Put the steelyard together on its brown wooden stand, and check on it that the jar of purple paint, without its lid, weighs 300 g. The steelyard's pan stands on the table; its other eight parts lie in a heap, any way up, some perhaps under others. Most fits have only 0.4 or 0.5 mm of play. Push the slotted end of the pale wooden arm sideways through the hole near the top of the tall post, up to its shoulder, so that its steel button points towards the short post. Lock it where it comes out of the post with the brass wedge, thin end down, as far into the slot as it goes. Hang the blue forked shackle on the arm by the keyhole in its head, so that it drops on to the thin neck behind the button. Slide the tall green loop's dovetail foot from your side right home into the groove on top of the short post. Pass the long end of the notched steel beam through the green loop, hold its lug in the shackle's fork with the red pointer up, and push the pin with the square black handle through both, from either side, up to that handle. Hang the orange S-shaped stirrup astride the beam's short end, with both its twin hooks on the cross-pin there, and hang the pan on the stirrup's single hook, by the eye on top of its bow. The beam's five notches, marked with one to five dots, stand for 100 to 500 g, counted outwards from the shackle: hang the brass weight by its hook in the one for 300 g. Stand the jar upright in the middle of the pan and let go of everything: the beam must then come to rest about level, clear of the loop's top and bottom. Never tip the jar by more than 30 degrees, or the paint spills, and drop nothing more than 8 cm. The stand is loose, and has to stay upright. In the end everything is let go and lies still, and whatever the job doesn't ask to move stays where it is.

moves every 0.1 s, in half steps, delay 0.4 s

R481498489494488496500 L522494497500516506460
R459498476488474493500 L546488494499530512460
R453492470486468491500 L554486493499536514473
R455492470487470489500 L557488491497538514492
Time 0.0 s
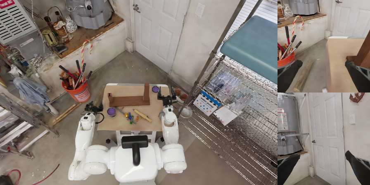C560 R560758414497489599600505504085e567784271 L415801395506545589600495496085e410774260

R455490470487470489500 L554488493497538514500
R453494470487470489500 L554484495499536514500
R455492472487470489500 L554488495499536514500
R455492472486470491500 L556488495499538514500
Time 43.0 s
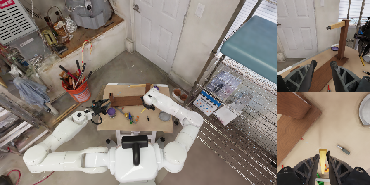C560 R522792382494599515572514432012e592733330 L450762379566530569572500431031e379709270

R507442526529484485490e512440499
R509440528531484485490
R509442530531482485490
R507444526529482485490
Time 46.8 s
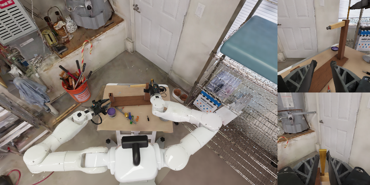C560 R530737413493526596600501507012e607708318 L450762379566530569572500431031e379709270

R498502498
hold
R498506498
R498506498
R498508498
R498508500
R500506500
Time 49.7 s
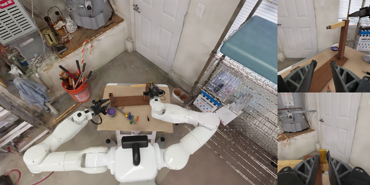C560 R530746413492525596600501508012e606712320 L450762379566530569572500431031e379709270

hold
hold
R500502500500500500514
R500502500500500500510
R500502500500500500507
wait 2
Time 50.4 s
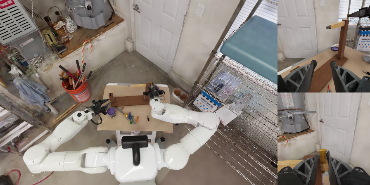C560 R530747413492524597600501507012e606712320 L450762379566530569572500431031e379709270

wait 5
R501496486 L470500499500498500500
R501492472 L440500497502494500500
R504490464 L418506500500490502500
R503492480 L450508498
R503494478500500500528 L450504500500494500500
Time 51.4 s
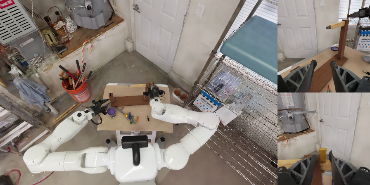C560 R530747412492525597600501508021e606712320 L450762379566530569572500431031e379708270

R504494468500500498528 L438500499502494498500
R502492460498500498516 L420502500500492502500
R501496476 L450502500
R483516477492500494500 L480500501
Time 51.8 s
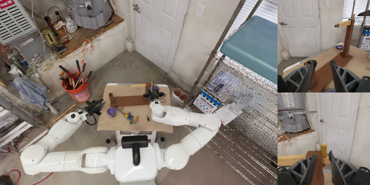C560 R530746407492525597600502508026e608712318 L438762378563529572575500434031e380701269

R467536468487500487500
R458536466487496487500
R459540470487496487500
R457548470483498485500
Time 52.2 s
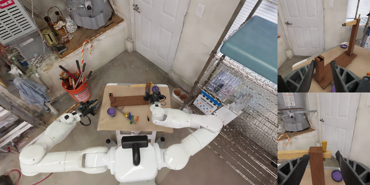C560 R530746401493526596600500507047e608711317 L428762378561530574577500436031e381697268

R455548470483498485500
R455544474485498485500
R455548472485498485500
R457546474485498485500
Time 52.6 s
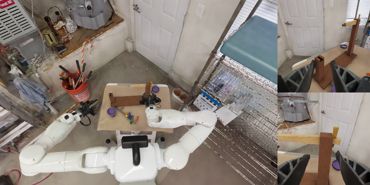C560 R522754395495537593599492509047e602711324 L428762378561529574577500436031e381697268

R457546474483498485500
R455546474483498485500
R459540476487498485500e412440534
R461540478487500483500e413450528
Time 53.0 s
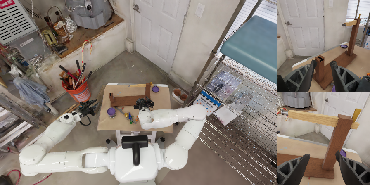C560 R513763389498548588598482512047e590711334 L428762378561529574577500436031e381697268

R459542478485498483500
R459542476485498485500
R459544474485500485500e421490512
R455546474485498485500e413488510
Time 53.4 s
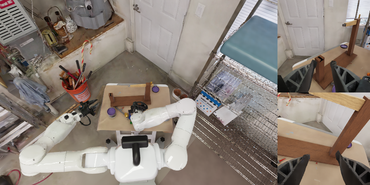C560 R504773383502559581595475516047e575706341 L428762378561529574577500436031e381697268

R459542478487498485500
R461542478487500483500
R457546474485500485500e422504498
R459542476485498487500e426492492
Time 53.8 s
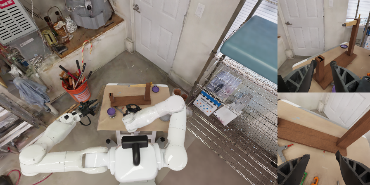C560 R495783377508567573592467521047e559704344 L428762378561529574577500436031e381697268

R478520493492500492500
R482516495494500494500
R481520489492500492500e454486490
R481522485492500492500e449478485
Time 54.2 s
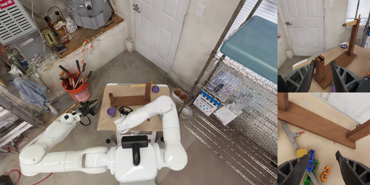C560 R486792371514574565588460526047e544705345 L428762378561529574577500436031e381697268

R486512497498500494500
R490512500496500496500
R490512496496500496500e475486489
R492510494496500496500e473484489
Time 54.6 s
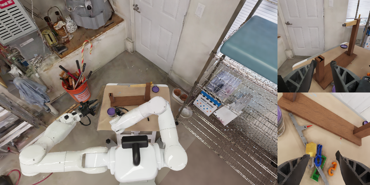C560 R482797368518577561585457529047e535704343 L428762378561529574577500436032e381697268

R492504500
R494506500498500496500
R494508496
R498506498
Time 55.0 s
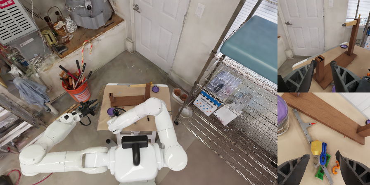C560 R479800366520578559584455531047e529702341 L428762378561529574577500436032e381697268

hold
hold
hold
R504520508494502500500
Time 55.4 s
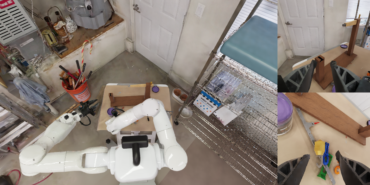C560 R477801366521579558583454532047e526703340 L428762378561529574577500436032e381697268

R505538516492504502500
R507536516494504502500
R507528516
R505524514498502502500
R505522512
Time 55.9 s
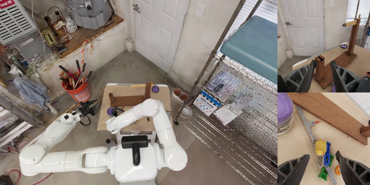C560 R477804367522580556583455532047e526704340 L428762378561529574577500436032e381697268

R506514510
R506512510
R504512510
R506512510
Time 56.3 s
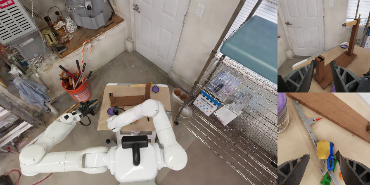C560 R478810369522581554584456532047e526708341 L428762378561529574577500436032e381697268

R506512510
R504512510
R504506506
hold
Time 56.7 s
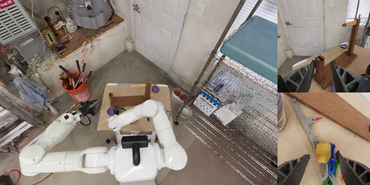C560 R479812371522582554584457532047e526709341 L428762378561529574577500436032e381697268

hold
hold
R500500502498500500460
R500500502498500500460
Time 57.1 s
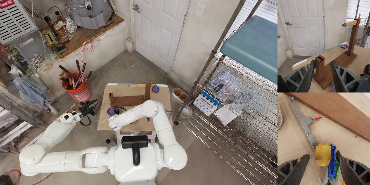C560 R480814372522582554584456532047e526710341 L428762378561529574577500436032e381697268

R500500502500502500466
R500500500500500500473
R500500500500500500473
R500500498500500500473
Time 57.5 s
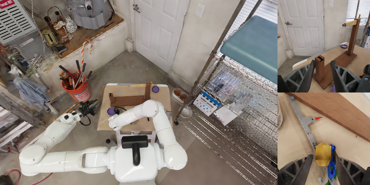C560 R480814372522582553584456532031e527710341 L428762378561529574577500436032e381697268

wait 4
R500486500
R500474500
R500464504
R500464504
R500464504
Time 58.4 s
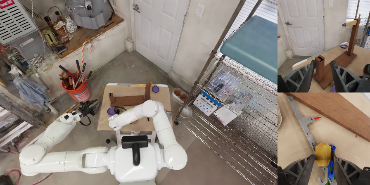C560 R480814372522582553584457532028e527710341 L428762378561529574577500436032e381697268

R502464504
R502476504
R500490504
R502498504
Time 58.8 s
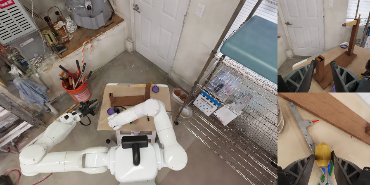C560 R480808372522582553584457532028e528706342 L428762378561529574577500436032e381697268

R502498504
hold
hold
hold
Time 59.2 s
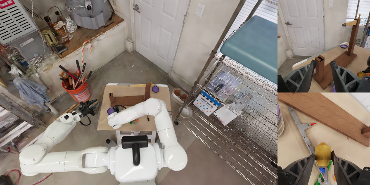C560 R480804372522582553584457532028e530704342 L428762378561529574577500436032e381697268

hold
R527504515504488500490
R553510527506474498490
R549510516504480496490
R547510512504478498490
R551512522506470500490
R553510519504482496490
R549512514504480498490
R549512520506472500490
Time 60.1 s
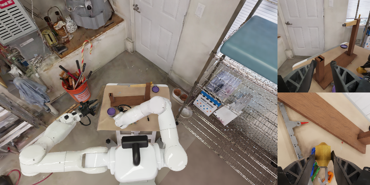C560 R487805377514580559579455542028e537700343 L428762378561529574577500436032e381697268

R553512517504482496490
R540516510502484498490
R529520511502482500490e534506502
R539522512502488498490e534510502
